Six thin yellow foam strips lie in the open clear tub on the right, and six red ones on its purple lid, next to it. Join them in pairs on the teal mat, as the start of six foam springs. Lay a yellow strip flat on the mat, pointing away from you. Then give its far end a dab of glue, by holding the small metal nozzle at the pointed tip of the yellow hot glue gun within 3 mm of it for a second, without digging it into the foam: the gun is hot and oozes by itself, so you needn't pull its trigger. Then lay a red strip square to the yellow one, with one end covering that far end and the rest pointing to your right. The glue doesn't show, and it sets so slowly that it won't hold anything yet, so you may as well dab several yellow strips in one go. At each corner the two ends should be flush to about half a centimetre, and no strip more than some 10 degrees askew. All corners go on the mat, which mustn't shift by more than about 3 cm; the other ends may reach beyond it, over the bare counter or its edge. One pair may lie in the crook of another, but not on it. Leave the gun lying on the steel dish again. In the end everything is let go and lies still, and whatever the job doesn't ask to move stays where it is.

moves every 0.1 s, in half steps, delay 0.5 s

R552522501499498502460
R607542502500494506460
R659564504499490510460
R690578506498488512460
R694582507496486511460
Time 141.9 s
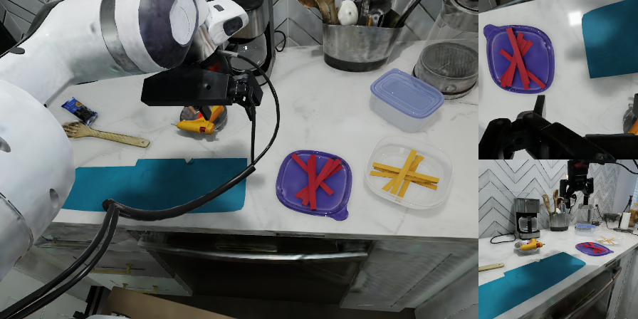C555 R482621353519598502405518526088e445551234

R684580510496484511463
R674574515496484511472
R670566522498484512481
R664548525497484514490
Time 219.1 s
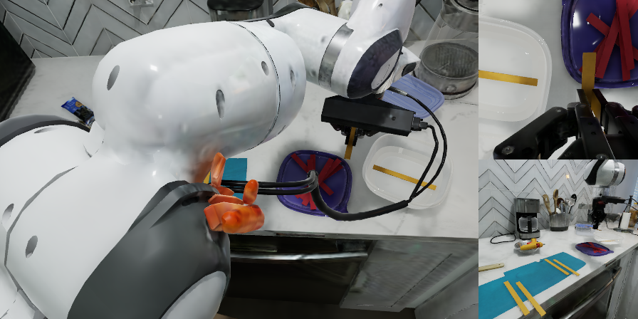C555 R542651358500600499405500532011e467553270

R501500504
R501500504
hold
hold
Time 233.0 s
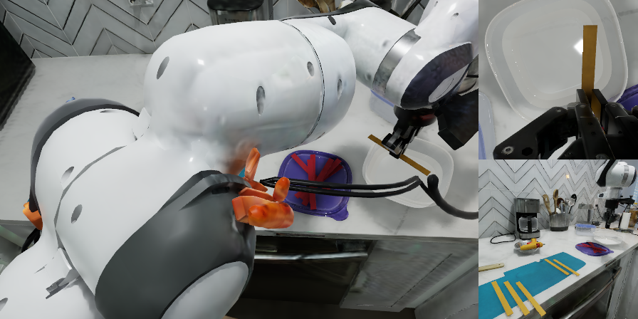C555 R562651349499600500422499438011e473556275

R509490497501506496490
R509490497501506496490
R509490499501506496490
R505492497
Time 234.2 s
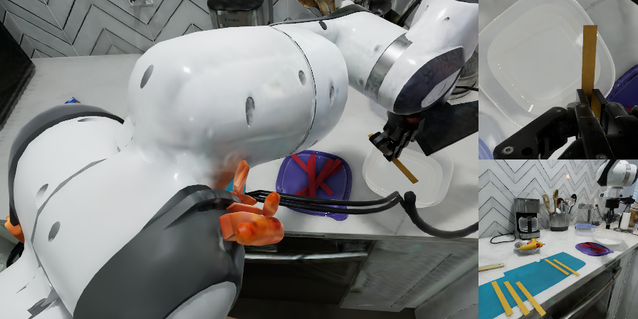C555 R560650347500600500410500457011e471554272

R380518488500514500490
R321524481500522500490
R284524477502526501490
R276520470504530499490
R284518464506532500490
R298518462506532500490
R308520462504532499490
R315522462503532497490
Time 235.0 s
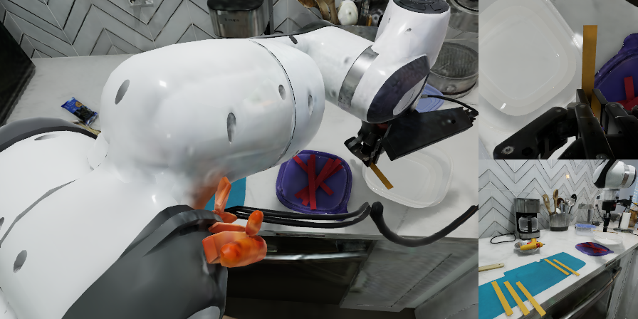C555 R550654346500600498407499462011e468552267

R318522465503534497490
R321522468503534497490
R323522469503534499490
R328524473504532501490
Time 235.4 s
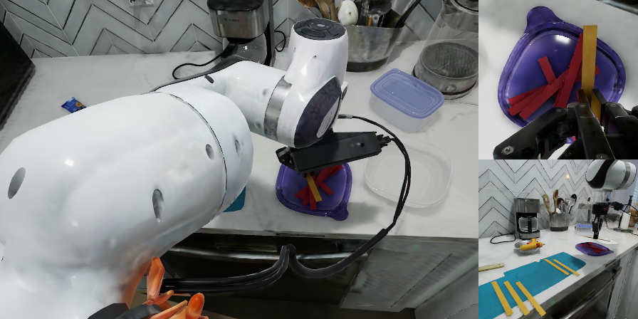C555 R517658344499600498403499477011e459549249

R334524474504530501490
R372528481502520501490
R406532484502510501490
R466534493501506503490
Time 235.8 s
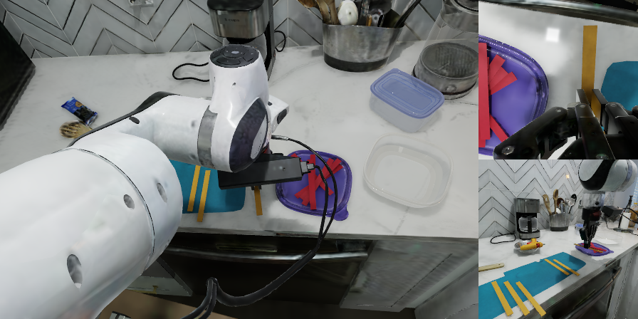C555 R486662340500600499400500494011e453551235

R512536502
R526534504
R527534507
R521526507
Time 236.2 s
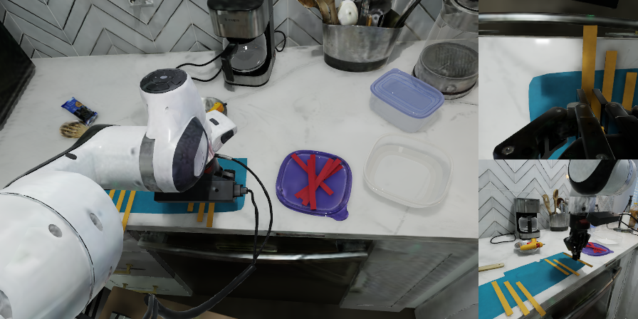C555 R462666336501600500400501506011e450553228

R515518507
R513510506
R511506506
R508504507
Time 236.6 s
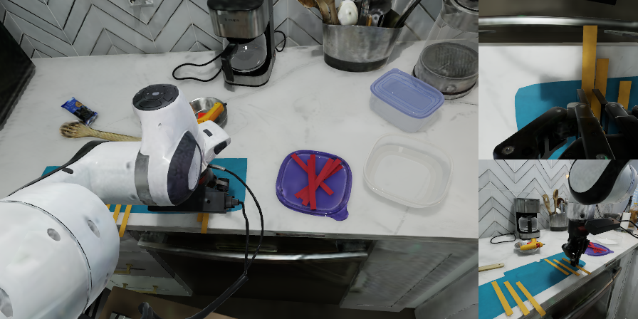C555 R461671335501600502400501508011e449553227

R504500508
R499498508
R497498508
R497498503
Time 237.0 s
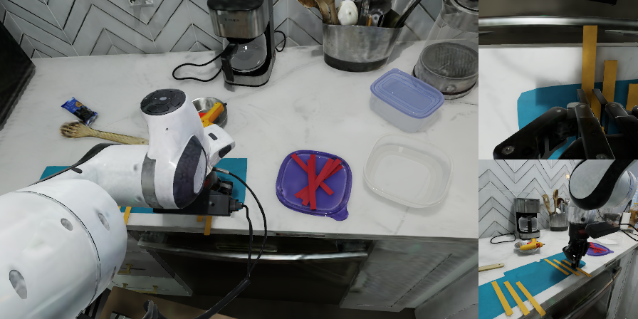C555 R462673335501600501400501509011e450552230

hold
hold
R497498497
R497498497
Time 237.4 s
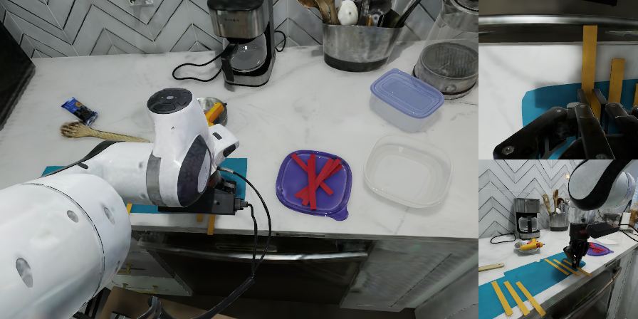C555 R463674336500600501400500508011e449552232

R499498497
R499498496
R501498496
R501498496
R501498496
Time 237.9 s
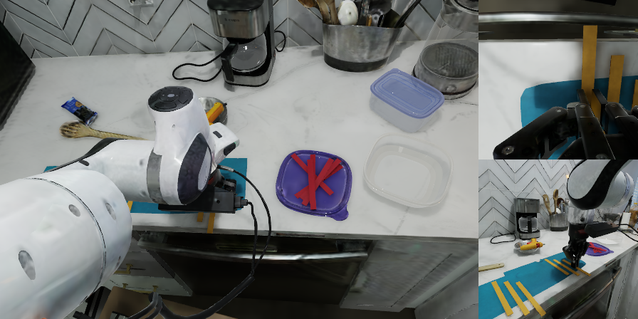C555 R463674337500600500400500508011e449551232

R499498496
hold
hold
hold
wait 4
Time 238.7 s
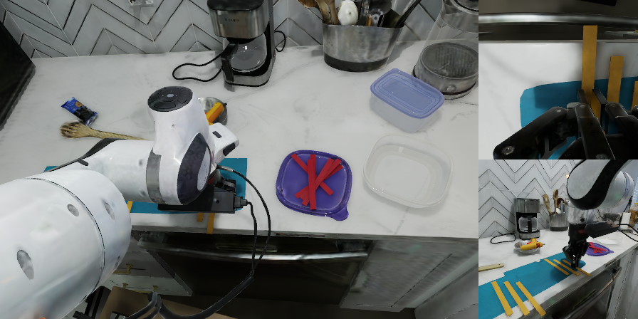C555 R463674336500600500400500508011e449551232

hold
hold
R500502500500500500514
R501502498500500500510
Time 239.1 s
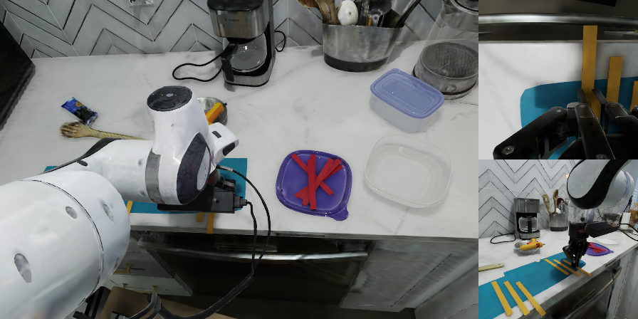C555 R463673336500600500400500508011e449551232

R500502500500500500511
hold
R499454516
R497406535500504500500
R494398574500518500529
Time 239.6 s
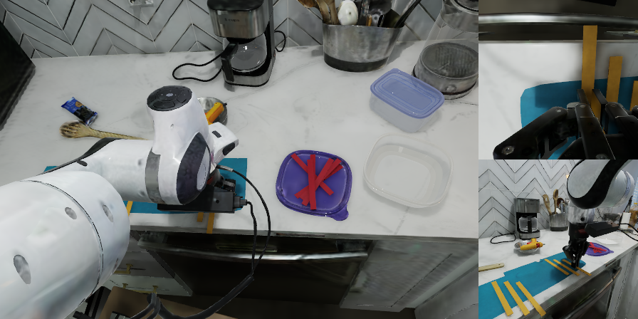C555 R463673336500600500400500508011e449551232

R492406607500532500529
R491442615500562500526
R492474613496586501517
R493490609493596502509
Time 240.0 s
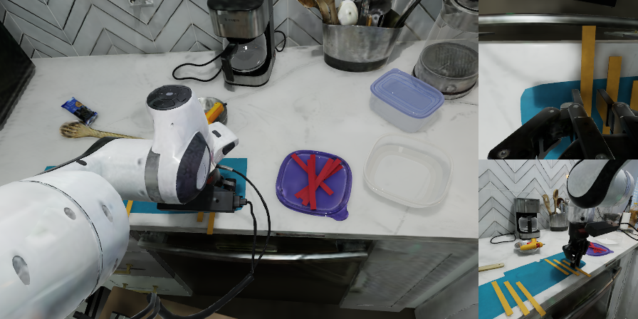C555 R463672337500600500400500508022e449552232

R494492608492598504500
R493484609494598504500
R493478609496598505500
R494476608497598503500
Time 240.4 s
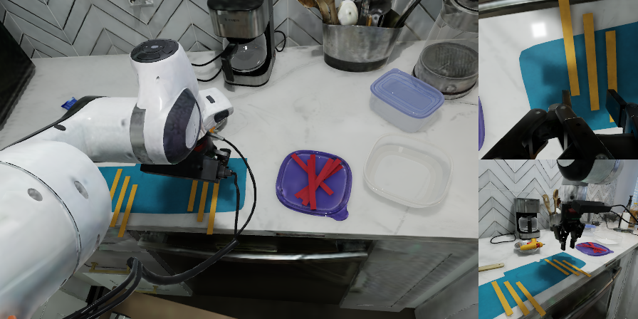C555 R462657348501600503404500527046e448551234

R494476608497598503500
R494476608495598503500
R496478608495596503500
R500478609496596501500
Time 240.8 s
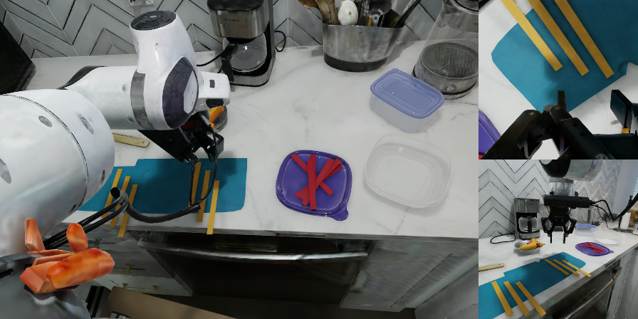C555 R461654361501600502428500569050e448550247

R504480609496596501500
R505480605496596501500
R505482601496594501500
R506492571494572498500
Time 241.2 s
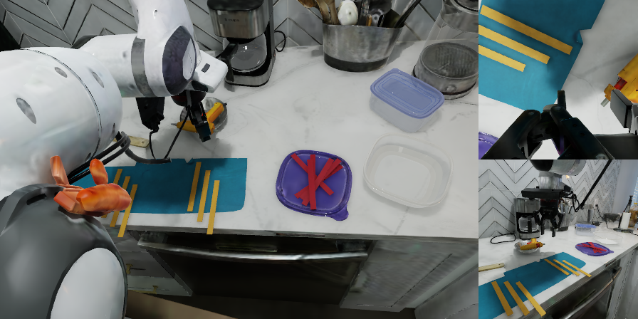C555 R459650374500600502470498595050e449550258

R508502545494552498500
R509508524494530498500
R508508515497518497500
R509506511497508497500
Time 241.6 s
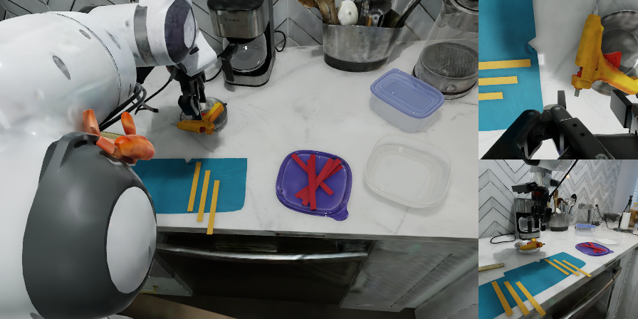C555 R458645387499600502518498598050e452551268

R509504511499504497500
R509506511
R509506511
R507506511
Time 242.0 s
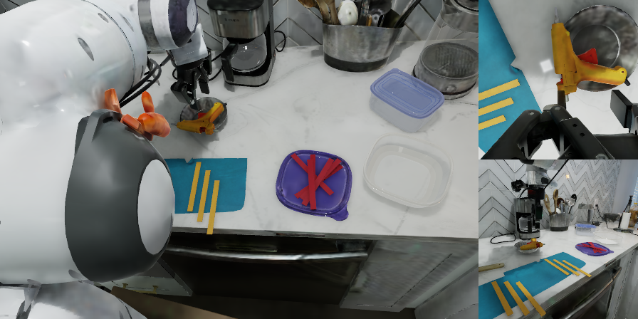C555 R457644392498600501542500591050e454553274

R505506510
R502504507
hold
hold
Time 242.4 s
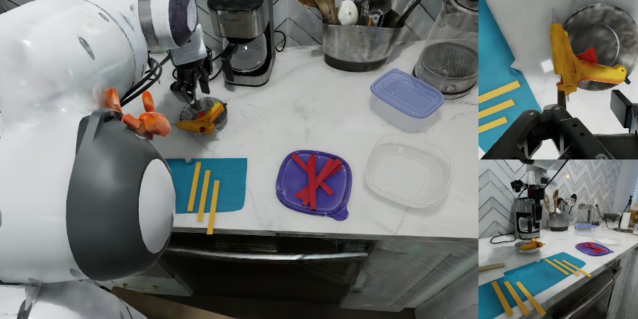C555 R458644393499600501545500590050e454553274

hold
R499498497
hold
hold
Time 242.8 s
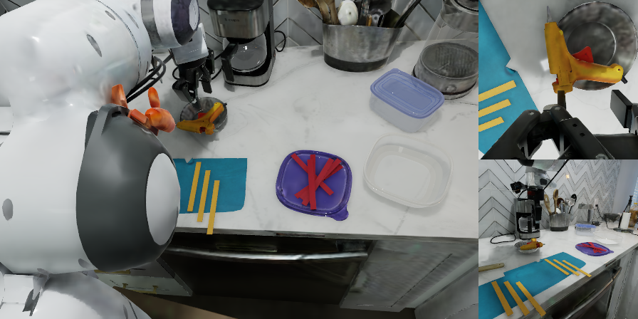C555 R459645394499600500545500589050e455553276

hold
hold
hold
hold
hold
hold
R501498496
R501498496
R501498496
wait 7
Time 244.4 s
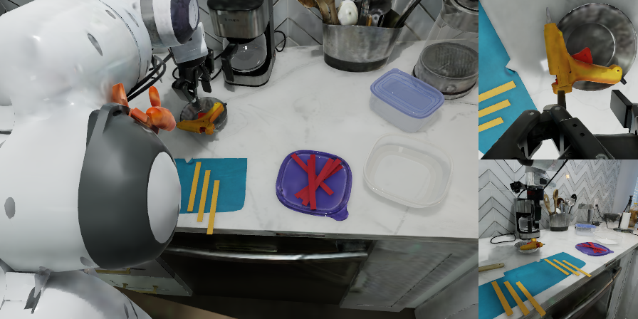C555 R458645394499600500545500589050e455553276

hold
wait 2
R452532499500492500500
R404562496500482500500
R382590495501474498500
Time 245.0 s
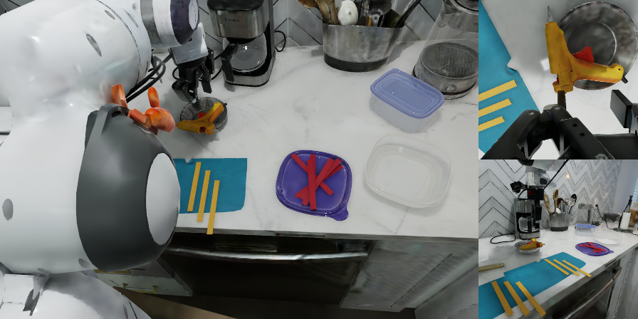C555 R458645394499600500545500589050e454553276

R379606498503472499500
R434590503503482499500
R486570510502494501500
R520552515
R530544518
R525540519
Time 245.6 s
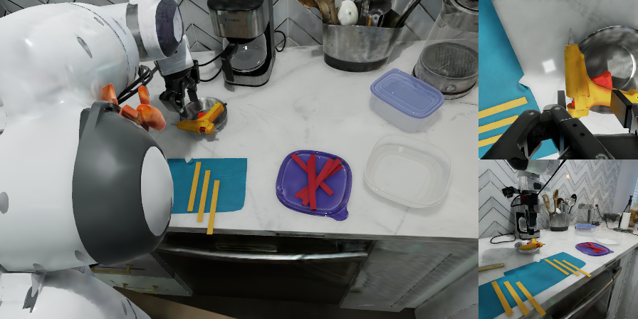C555 R449650392499600499539501592050e453553276

R517540518
R509530518
R505520516
R505512516
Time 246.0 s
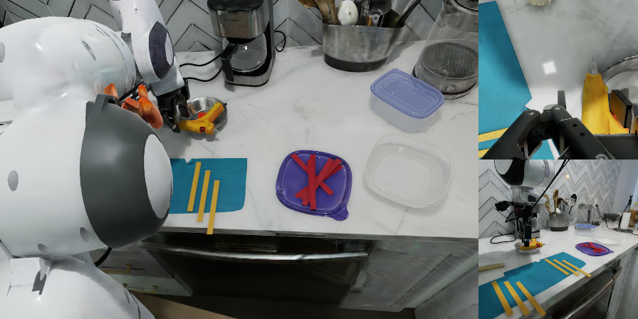C555 R442662390500600498533502594050e452554279

R505508516
R505508516
R505508516
R504508514
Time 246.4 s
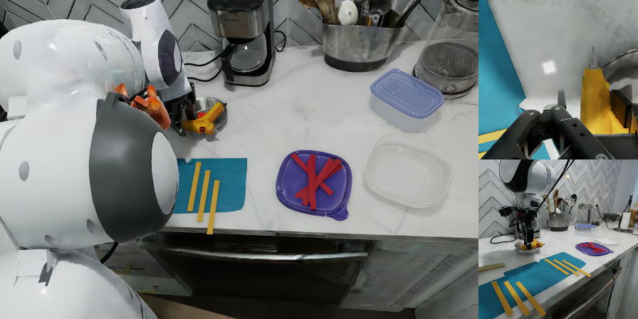C555 R444666390500600498534502594050e453555280

R501508511
R497504508
R496500505
R494498504
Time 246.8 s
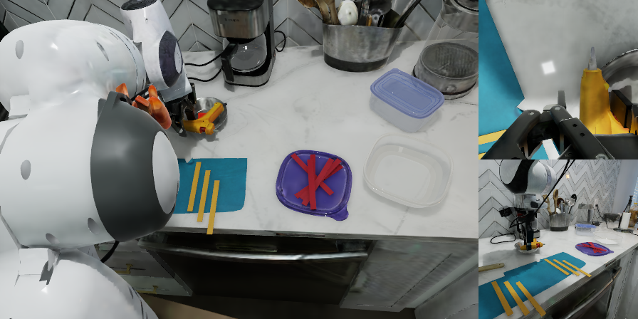C555 R444667391500600499534501594050e453555281

R497496503
R499496504
hold
hold
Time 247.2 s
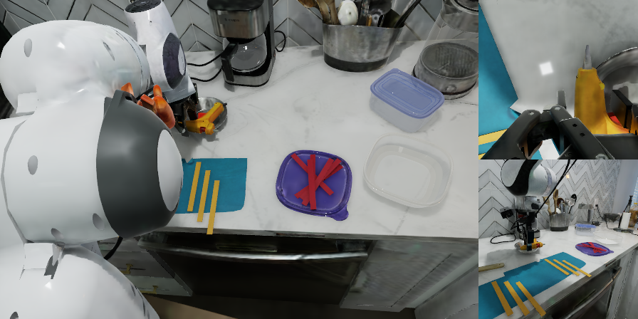C555 R445668392500600500533500594050e454555282

hold
hold
hold
hold
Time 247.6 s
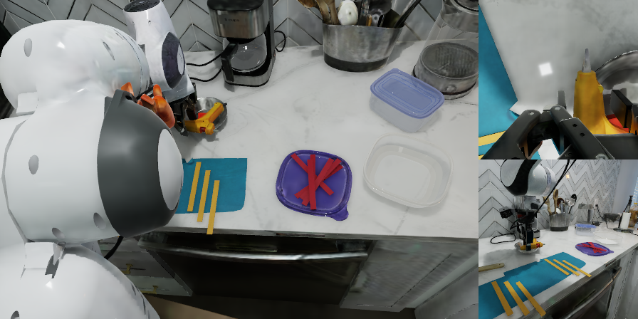C555 R444668392500600500533500595050e454555282

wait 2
R499500497500500500460
R499500497500500500460
R499500497500500500460
R499500497500500500462
R499500497500500500471
R499500497500500500476
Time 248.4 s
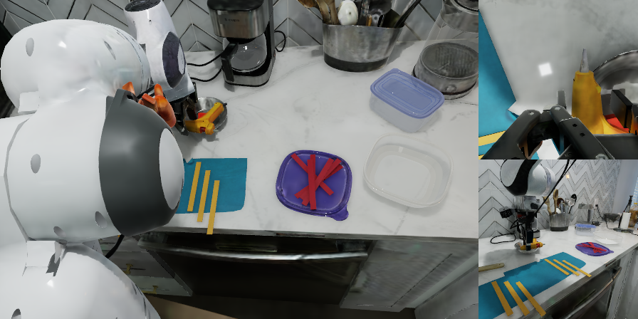C555 R445668393500600500533500595050e454556282

R499500497500500500476
R499500497500500500476
R490450491
R480400485
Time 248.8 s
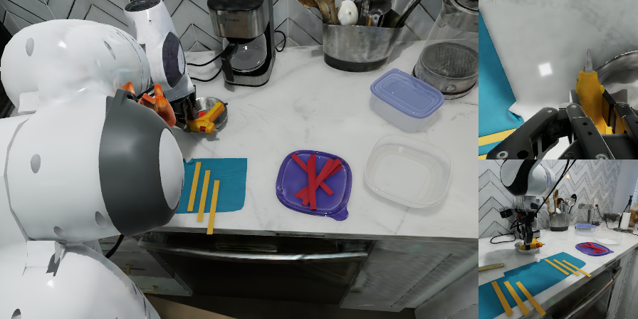C555 R444668393500600500533500595025e454556282

R450392467498494493490
R424400450497488489490
R413442439495474471490
R415482438494460456490
R426504444494456448490
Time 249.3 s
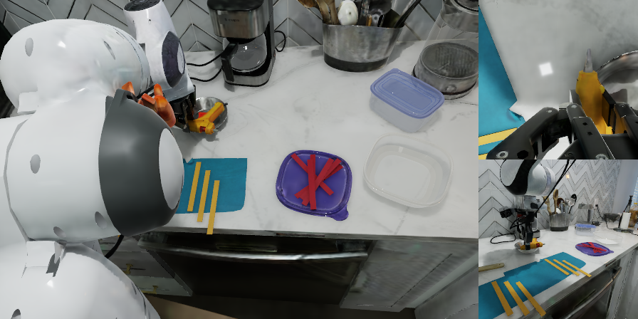C555 R444666392500600499532501595024e454555281

R433512448496454448490
R437508454500456449490
R440504457504456451490
R440504459508456450490
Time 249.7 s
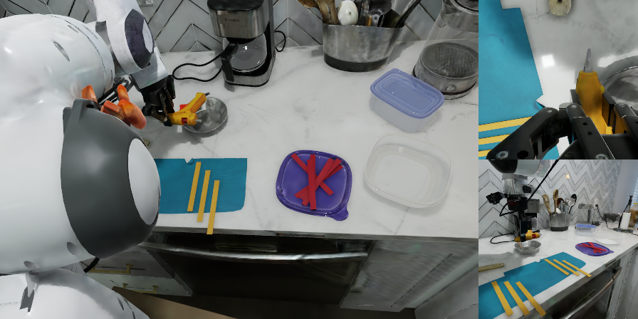C555 R436654387505600497525501597025e450553275

R438504458510456451490
R438512458512462458490
R438522458512468464490
R449524464508484482490
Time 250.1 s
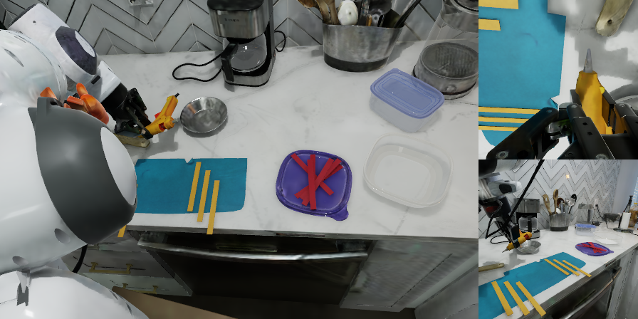C555 R423655378536593500497501600024e445553274

R458526469504496495490
R486536491
R510546508
R514540509
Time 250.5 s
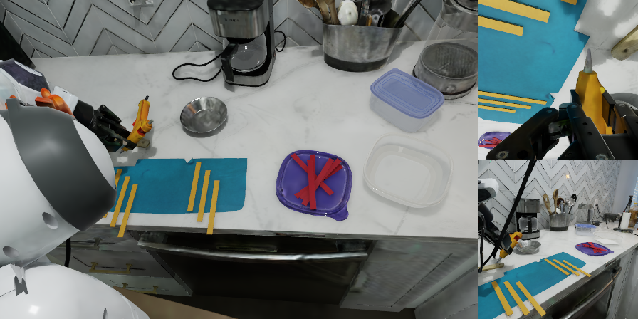C555 R413656372556582514474501597024e441553273

R510532509
R501518509
R497510508
R496506507505500504490
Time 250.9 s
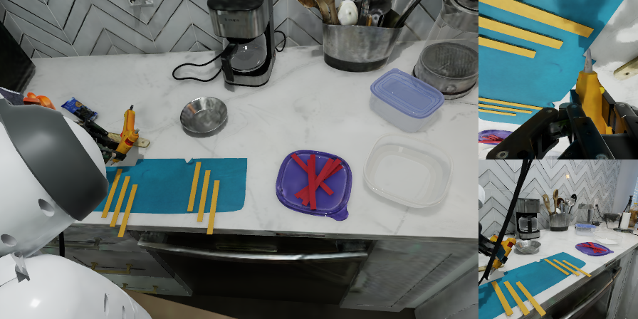C555 R407659368559579518469501595024e439554274

R496504507505500504490
R498504506
R501504503
hold
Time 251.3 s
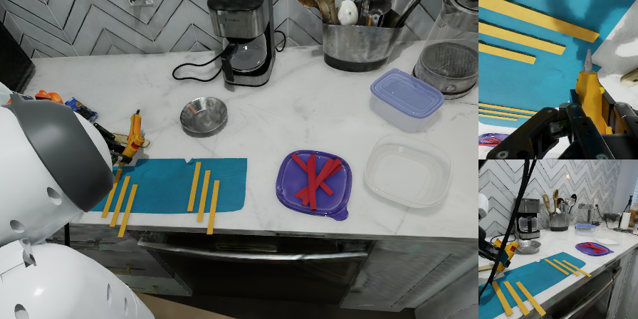C555 R409663368560578516470503595024e440555277

hold
hold
R499496497
R499496497
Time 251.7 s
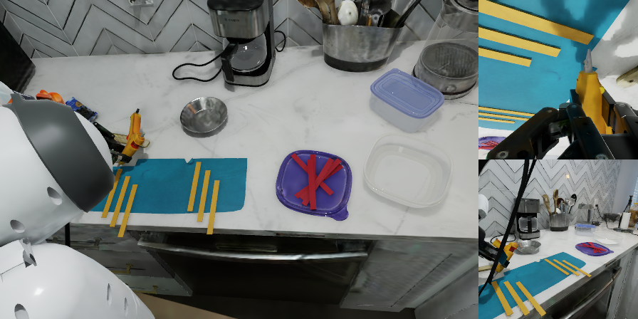C555 R409664369559579517471501596024e440555277

R501496498
R503496499
R503496499
R503496499
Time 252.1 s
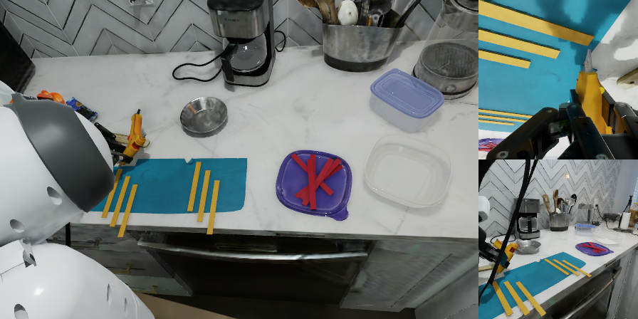C555 R409664369558579518471501596024e440555277

hold
hold
hold
hold
hold
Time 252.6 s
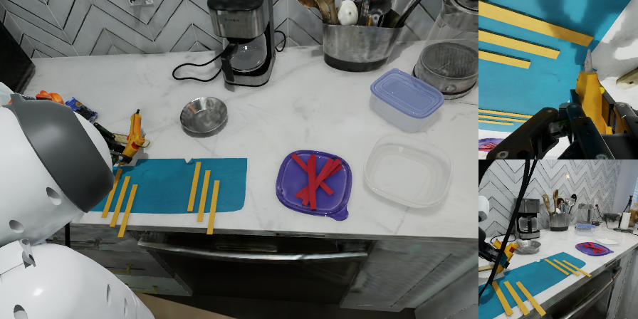C555 R409664369558579518470500596024e440555277

hold
R501508498
R501514496
R501516496
R498518499
R497514503
R496510505
R496510507
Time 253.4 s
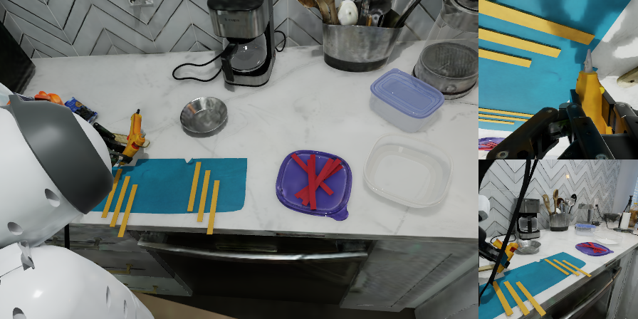C555 R409664369559579518470500596024e440555277

R494508506
R494508506
R494508504
R497508503
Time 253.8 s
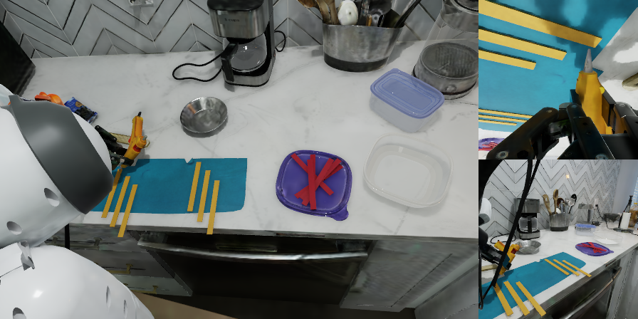C555 R410665368559579517470501596024e440555277

R497508503
R497504503
R497502501
hold
R499496502
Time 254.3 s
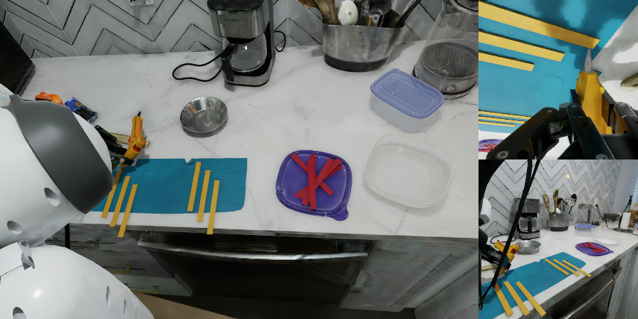C555 R409666368559579518470500595024e440555277

R499496504
R499496504
R499496502
hold
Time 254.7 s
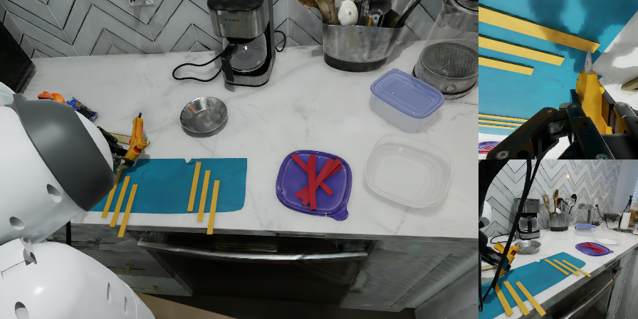C555 R409667368559579518470500596024e440555278

hold
hold
hold
hold
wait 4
